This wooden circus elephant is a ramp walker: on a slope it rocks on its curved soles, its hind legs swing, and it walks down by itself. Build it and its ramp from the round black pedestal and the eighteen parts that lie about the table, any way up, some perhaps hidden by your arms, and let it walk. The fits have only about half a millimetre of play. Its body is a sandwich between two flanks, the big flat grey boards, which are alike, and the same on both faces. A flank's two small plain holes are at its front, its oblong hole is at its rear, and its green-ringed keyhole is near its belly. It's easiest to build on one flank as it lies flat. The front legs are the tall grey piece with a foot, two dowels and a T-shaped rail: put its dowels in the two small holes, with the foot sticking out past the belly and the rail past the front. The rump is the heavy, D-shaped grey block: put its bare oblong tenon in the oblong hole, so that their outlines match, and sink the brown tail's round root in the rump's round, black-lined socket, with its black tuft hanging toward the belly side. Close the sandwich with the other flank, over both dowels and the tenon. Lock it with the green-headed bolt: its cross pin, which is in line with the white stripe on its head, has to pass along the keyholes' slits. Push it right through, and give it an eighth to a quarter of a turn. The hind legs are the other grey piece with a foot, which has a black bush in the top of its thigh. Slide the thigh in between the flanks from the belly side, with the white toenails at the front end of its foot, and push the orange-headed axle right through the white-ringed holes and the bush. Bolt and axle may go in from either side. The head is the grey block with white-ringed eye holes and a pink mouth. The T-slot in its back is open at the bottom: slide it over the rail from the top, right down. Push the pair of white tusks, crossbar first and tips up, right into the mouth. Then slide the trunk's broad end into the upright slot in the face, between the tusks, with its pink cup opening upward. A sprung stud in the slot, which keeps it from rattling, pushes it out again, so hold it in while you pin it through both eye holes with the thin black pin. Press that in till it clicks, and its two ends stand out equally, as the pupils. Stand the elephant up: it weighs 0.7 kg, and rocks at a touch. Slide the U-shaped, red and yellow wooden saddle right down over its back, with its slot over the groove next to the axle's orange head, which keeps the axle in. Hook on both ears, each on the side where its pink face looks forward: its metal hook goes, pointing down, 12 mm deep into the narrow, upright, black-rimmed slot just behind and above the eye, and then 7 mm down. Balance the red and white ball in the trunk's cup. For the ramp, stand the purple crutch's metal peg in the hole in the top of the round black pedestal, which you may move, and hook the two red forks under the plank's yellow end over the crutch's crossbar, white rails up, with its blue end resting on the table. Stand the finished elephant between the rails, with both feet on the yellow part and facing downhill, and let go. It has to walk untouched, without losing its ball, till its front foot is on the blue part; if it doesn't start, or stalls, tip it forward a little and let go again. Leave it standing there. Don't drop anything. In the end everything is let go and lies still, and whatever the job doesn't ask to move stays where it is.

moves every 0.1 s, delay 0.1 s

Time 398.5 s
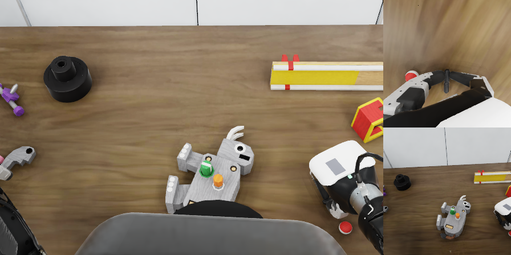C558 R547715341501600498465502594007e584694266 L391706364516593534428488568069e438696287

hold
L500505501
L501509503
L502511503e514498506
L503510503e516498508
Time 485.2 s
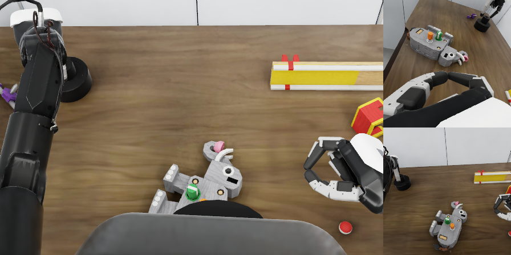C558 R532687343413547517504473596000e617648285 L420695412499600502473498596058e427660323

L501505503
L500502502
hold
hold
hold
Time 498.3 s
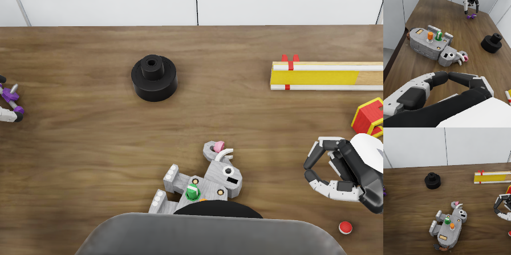C558 R532687343413547517504473596000e617648285 L392705399556571542451487586083e407678298

L493505501501497498500
L494504502501497498500
L495503502501497498500
L496502503502498498500
L498500503
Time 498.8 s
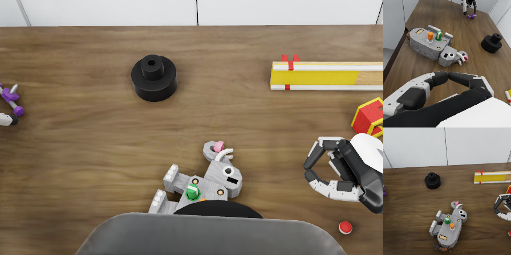C558 R532687343413547517504473596000e617648285 L388708399556569546446489583083e407678299

L500499502
L501497502
L501497502
L501497502
L501497502
L501498502
hold
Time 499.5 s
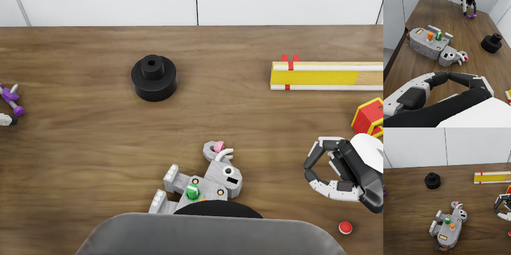C558 R532687343413547517504473596000e617648285 L388708399556568547445488583083e407678299

hold
hold
hold
L502504502
L504507503
L506508504
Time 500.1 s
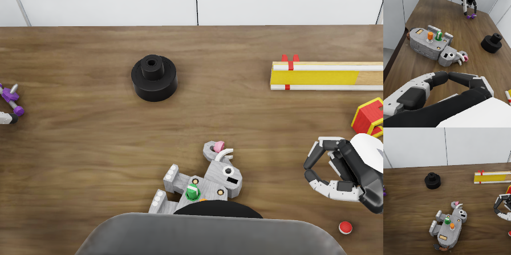C558 R532687343413547517504473596000e617648285 L388708400556568547445487583083e407678299

L506508503
L505506503
L504506503
L505507503
L505507503
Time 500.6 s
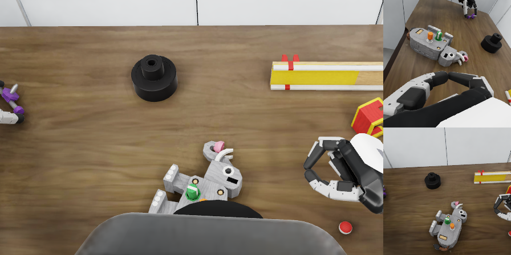C558 R532687343413547517504473596000e617648285 L390710402557567548445488583083e408677301

L504505501499500501484
L502503500499500501484
L501503499499500501494
L500504499
L499503499
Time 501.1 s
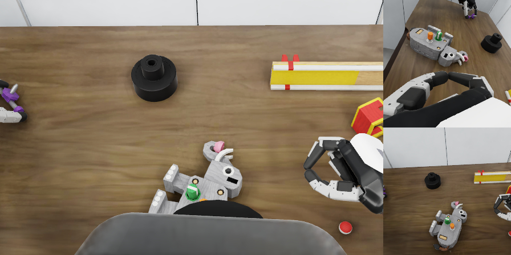C558 R532687343413547517504473596000e617648285 L391711402557567548445488583074e409677301

L500503499
L500502499
L500502499499500500490
L500502500499500500490
hold
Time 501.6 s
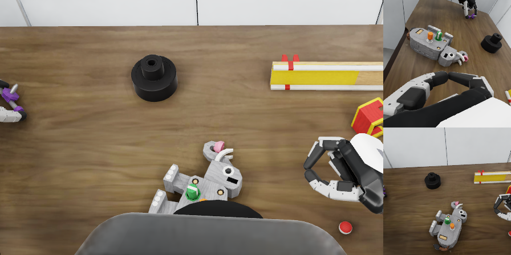C558 R532687343413547517504473596000e617648285 L392711402556568547445487583067e409677302

hold
hold
hold
L499500499500500500487
L499500499500500500487
L499500500500500500488
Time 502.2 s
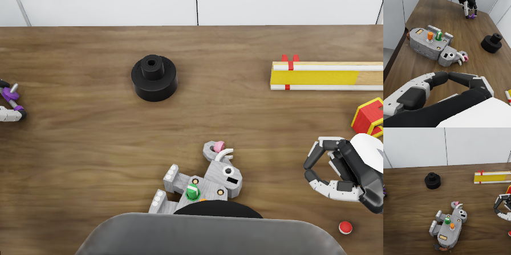C558 R532687343413547517504473596000e617648285 L392711403556568547445487583067e409677302

L500500500500500500488
L500500500500500500488
L500500499
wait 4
L501486500
L503471501499501502490
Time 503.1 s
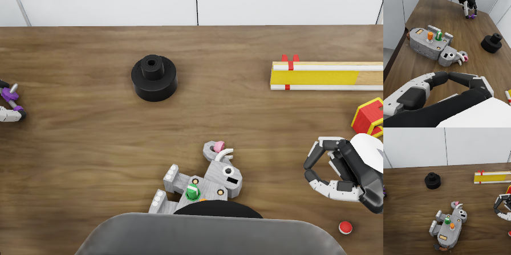C558 R532687343413547517504473596000e617648285 L392711402556568547445488583067e409678302

L512471503499503510490
L521477506499506517490
L528483506498507519490
L532490505497508519490
L531490505497508519490
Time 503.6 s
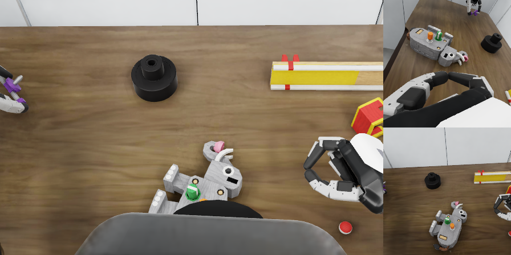C558 R532687343413547517504473596000e617648285 L397703402541582540453481586067e411679301

L531490505497507519490e521505508
L531489505496507519490e524505509
L536487507497508516490
L534486508498509518490
L532487507498508519490
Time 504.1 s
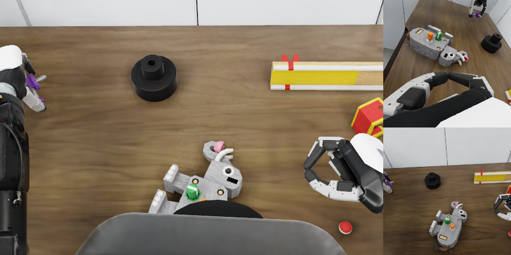C558 R532687343413547517504473596000e617648285 L408701402515594530469475592067e418681303

L531488506497507519490e525502510
L532489506496508518490e529502511
L537489507496508516490
L534489506497508517490
L533488506497508518490
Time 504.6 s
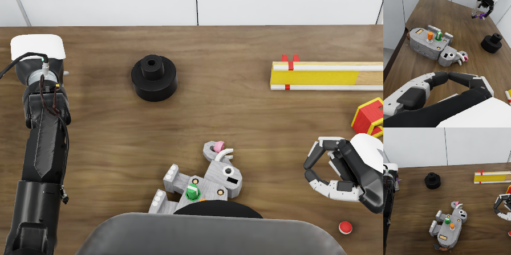C558 R532687343413547517504473596000e617648285 L421697403482596523488474596067e428681307

L532489506496508519490e521497510
L532489506496508519490e524497510
L534490506496508518490
L533492505495508518490
L532491505495508519490
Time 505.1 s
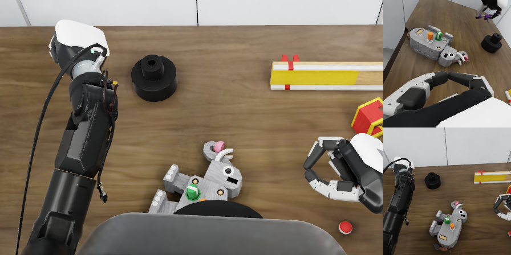C558 R532687343413547517504473596000e617648285 L432694404457588521504479598067e435680310

L531490505496508520490
L531490505496508520490
L531491504495507520490
L530491504495507520490
L530491505495507519490
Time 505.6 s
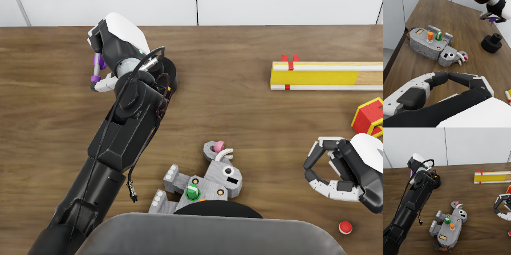C558 R532687343413547517504473596000e617648285 L444690405432570521519490598067e442676314

L530491505495507520490
L529490504495507520490
L530490504495507520490
L528490504496507519490
L524491504497506516490
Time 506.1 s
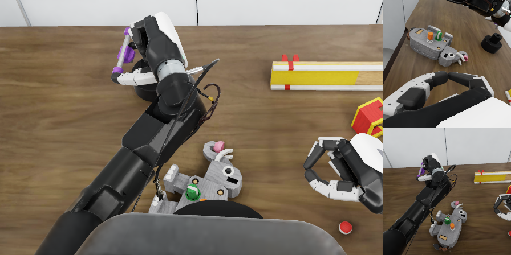C558 R532687343413547517504473596000e617648285 L456687406415546524529505595067e450672318

L520492503497505513490
L512494502498502508490
L510497502499502506490
L509499502499502506490
L510501502498503507490
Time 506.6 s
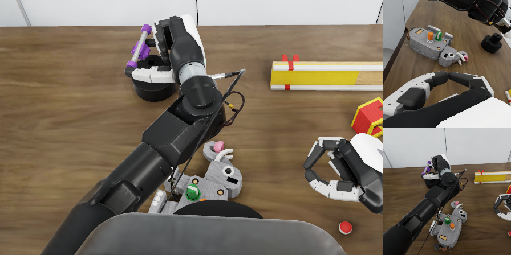C558 R532687343413547517504473596000e617648285 L462686407409533527532513594067e455669319

L510500502498503507490
L510499502499503506490
L508501502500502504490
L505503502
L503501501
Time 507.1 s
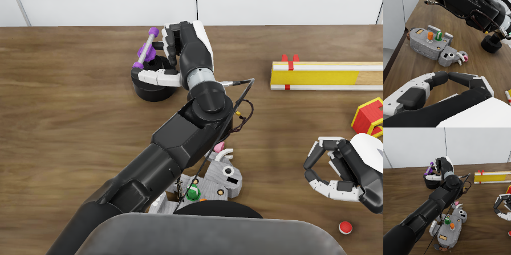C558 R532687343413547517504473596000e617648285 L465688407408525528533518593067e458668319

L503498501
L503497501
L502498501
L503498501
L502498501
L502498501
L502498501
L501499501
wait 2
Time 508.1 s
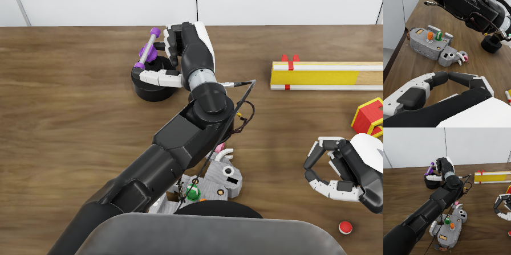C558 R532687343413547517504473596000e617648285 L465688407408525529534518592067e459668319

hold
L501501500501501497490
L502503500501502495490
L501503500501502495490
L497503499
L496504499
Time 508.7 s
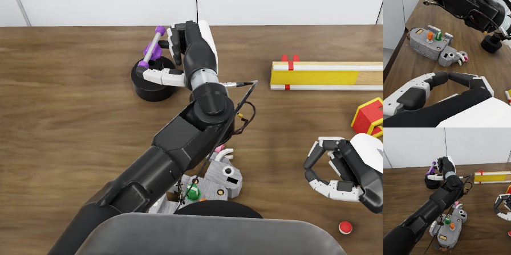C558 R532687343413547517504473596000e617648285 L467687407409528532537515592067e458669319

L497503500
L498503500
L498503499
L498501500
L498502500
